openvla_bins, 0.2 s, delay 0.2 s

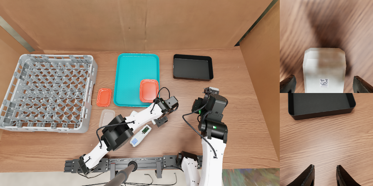R 307 37 747, 20 -38 90, 97 23 -12, 21. L 104 157 931, 0 37 93, 55 77 -31, 63. Camera 945, -1 -37 -93

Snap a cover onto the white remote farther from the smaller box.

128 128 128 128 128 128 60 128 128 128 128 128 128 173
